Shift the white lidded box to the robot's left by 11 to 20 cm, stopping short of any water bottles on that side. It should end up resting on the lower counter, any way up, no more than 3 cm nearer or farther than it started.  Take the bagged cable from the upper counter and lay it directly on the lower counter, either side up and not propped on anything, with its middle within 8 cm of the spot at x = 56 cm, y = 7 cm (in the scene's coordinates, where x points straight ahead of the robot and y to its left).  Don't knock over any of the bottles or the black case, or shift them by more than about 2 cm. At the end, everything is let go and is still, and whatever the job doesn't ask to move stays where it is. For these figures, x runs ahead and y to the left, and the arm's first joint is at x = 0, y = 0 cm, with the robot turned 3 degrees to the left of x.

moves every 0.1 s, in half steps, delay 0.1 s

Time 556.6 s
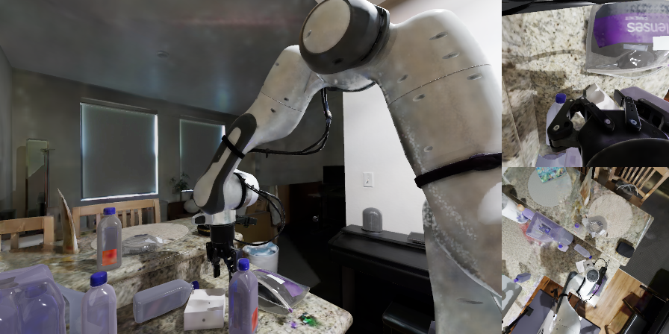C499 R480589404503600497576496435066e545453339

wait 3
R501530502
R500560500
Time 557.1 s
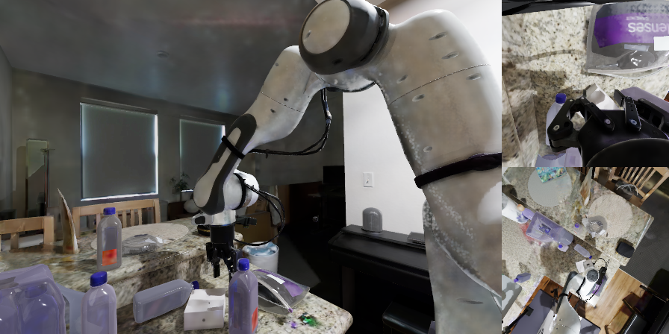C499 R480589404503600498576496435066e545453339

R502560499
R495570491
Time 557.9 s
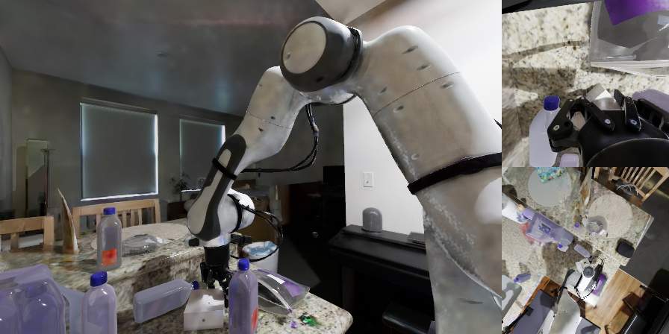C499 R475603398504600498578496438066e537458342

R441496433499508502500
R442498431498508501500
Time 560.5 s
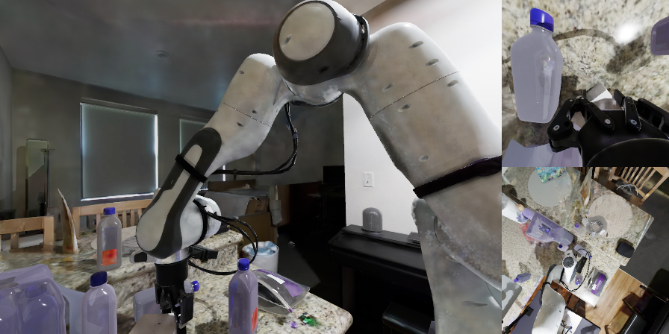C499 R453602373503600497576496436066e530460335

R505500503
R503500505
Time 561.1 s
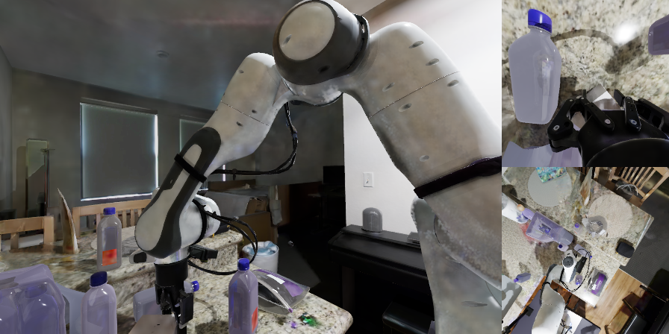C499 R453602374503600497576496435066e530460334

hold
hold
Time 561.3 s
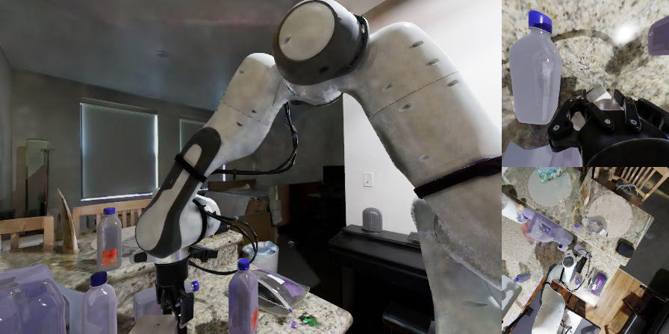C499 R453602374503600497576496435066e530460334

hold
R510460520501500502494
R521420540501500502494
R513380557
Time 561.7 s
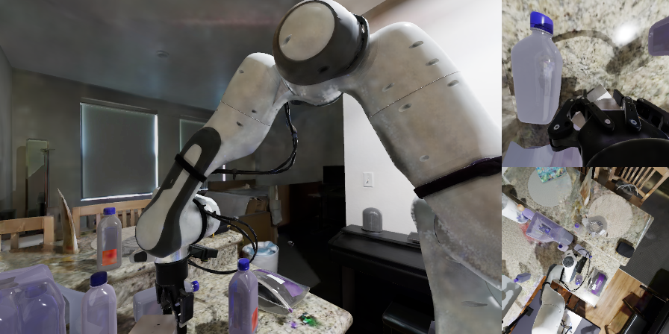C499 R453600376504600498576496435060e531459334

R504350563
R478348572502494506500
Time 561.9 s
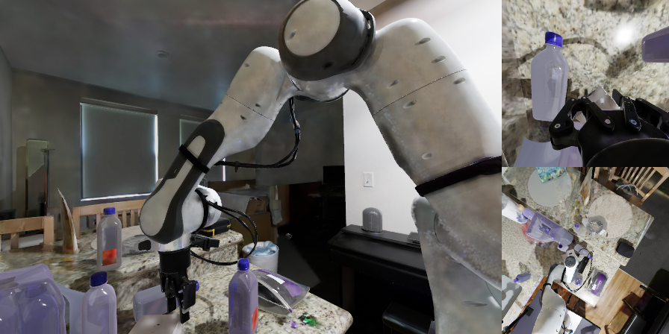C499 R454591381504600498575496434060e535457334

R457360580503490510500
R440380586505488509500
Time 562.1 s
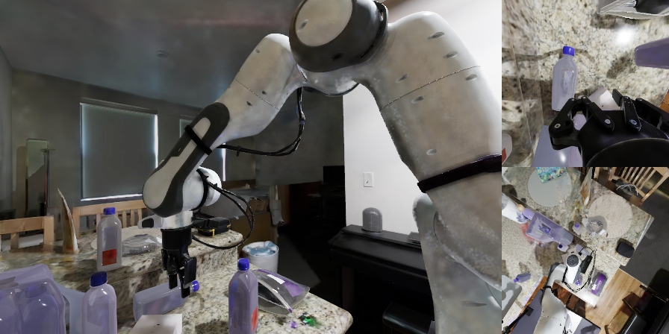C499 R451579387502600500575499434060e538455334

R429398591505488509500
R428426588504490507500
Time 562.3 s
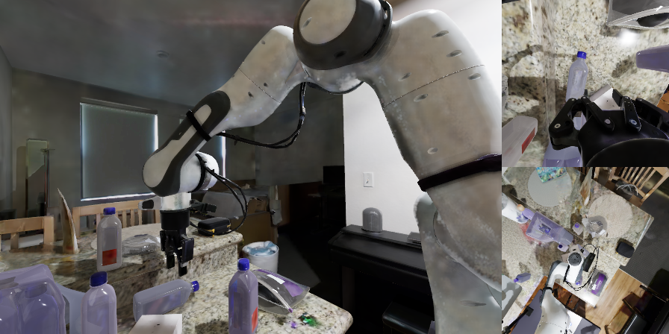C499 R446570393499600501577502436060e539455335

R427450582504490507500
R427470575503490505500
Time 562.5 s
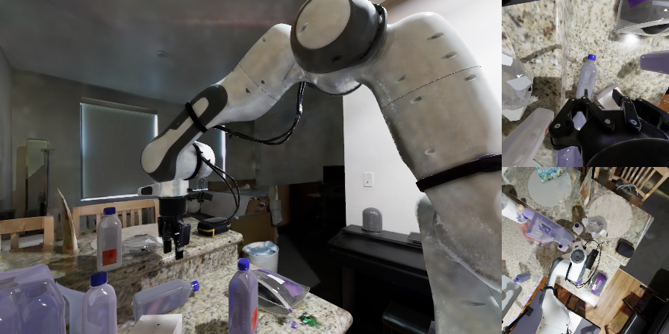C499 R441564400497600503577505437060e537456336

R441488557501490504500
R436494556502492506500
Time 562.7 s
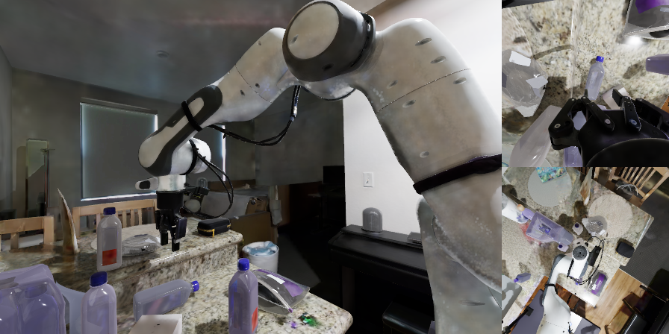C499 R437562404496600505578506438060e535458338

R431498560502492508500
R422496564503490510500
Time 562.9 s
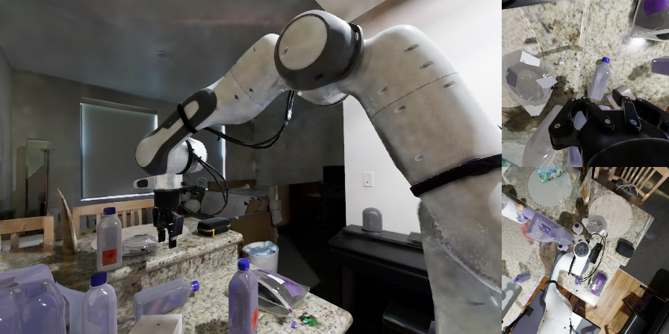C499 R433561408494600506578508438060e532461340

R435498552500492508500
R432502554500492508500
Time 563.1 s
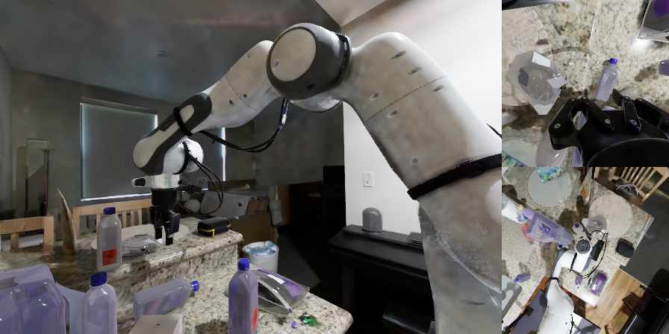C499 R429561413493599508579511440060e529464342

R425504553500492508500
R418506557501492510500
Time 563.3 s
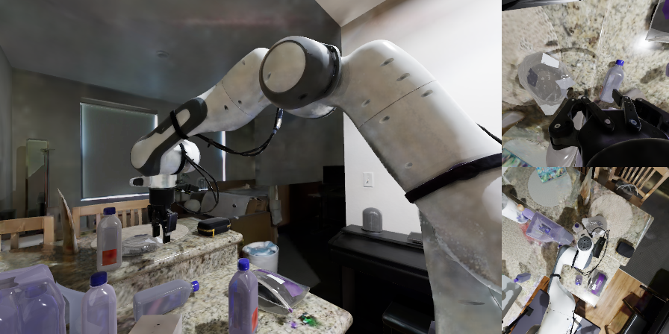C499 R425560417492599510579513440060e526467344

R428508548499492511500
R433508543499492511500
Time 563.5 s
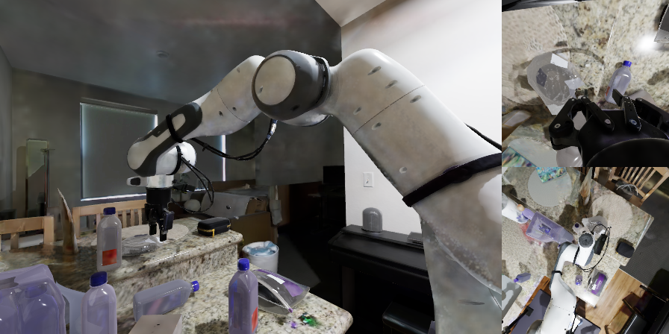C499 R420560421490599512580515441060e523471346

R439508537496492509500
R445504533496492509500
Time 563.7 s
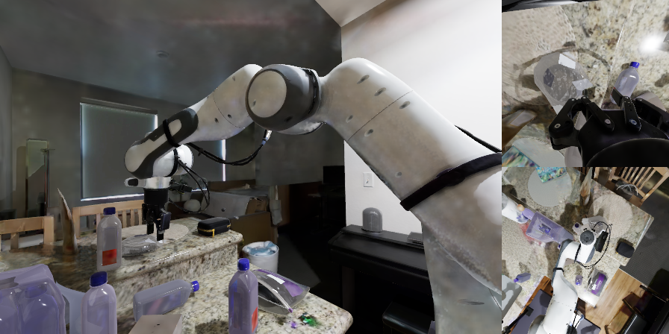C499 R417561424489599513580517442060e521475348

R450504528494494510500
R457504524494494508500
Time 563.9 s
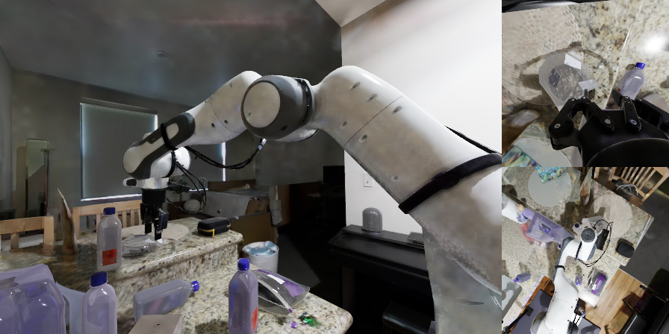C499 R414561426488598514580518443060e519478349

R463504518494494508500
R467504515494494508500
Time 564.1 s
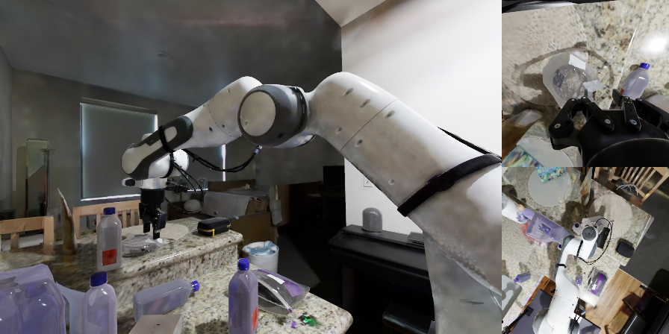C499 R412561428488598514580518443060e518481350

R468504513494494508500
R470504510494494508500
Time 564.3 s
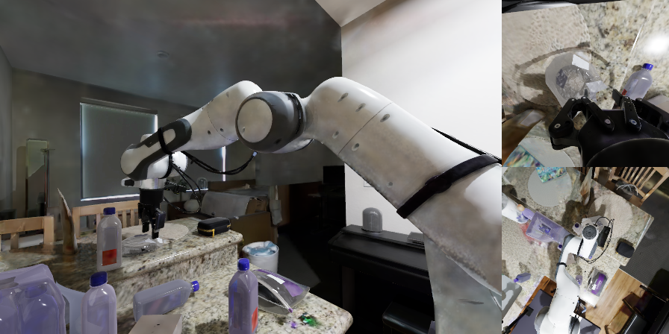C499 R410561429487598515580519444060e517483351

R472504510494494508500
R477504506492494508500
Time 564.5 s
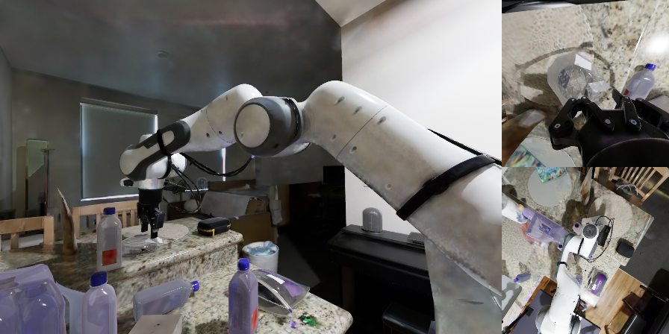C499 R409561430486598515580520444060e516485352

R482504503491494506500
R486504502491494506500
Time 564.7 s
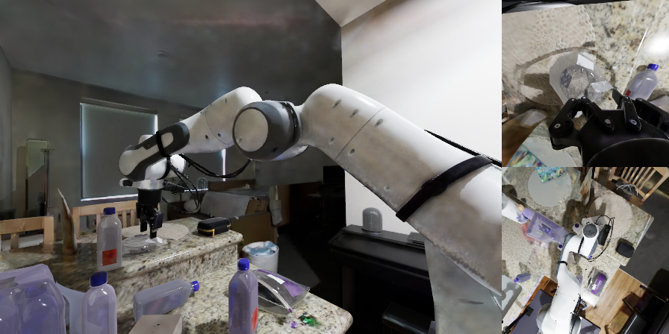C499 R408561430486598515580520444060e516486352

R489502499491494506500
R489502497491496506500
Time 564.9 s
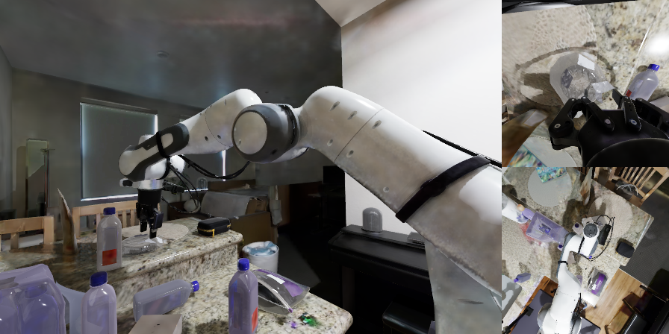C499 R408561431486598515581520444060e515487353

R490502494491496506500
R493502498493496504500
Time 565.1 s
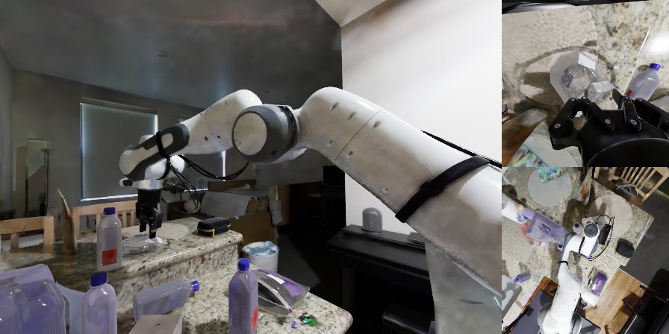C499 R407561430485598513581520444060e515487353

hold
hold
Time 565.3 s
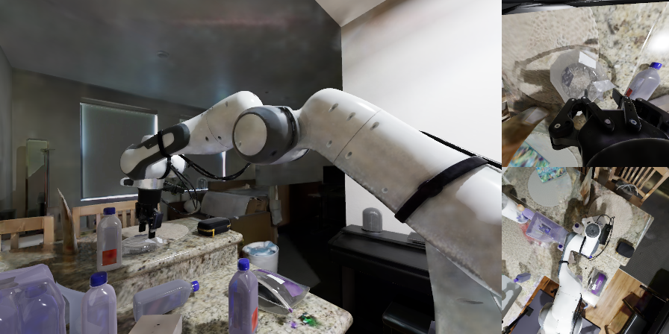C499 R407562430484598511581520445060e516487354

hold
hold
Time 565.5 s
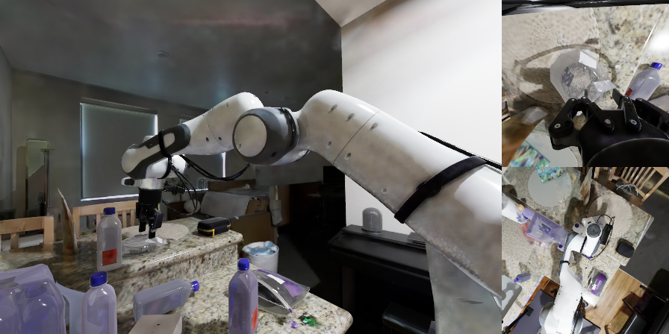C499 R407562431483598511581520445060e516488354

hold
hold
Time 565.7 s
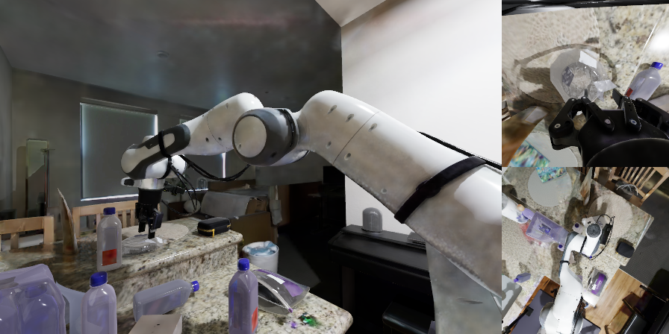C499 R406562430483598511581520445060e516488354

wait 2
R500530500
R497560503
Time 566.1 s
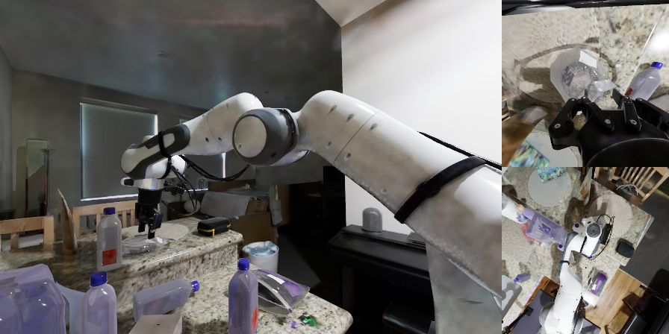C499 R406562430483598510581520445060e515488355

R495574503
R491572505
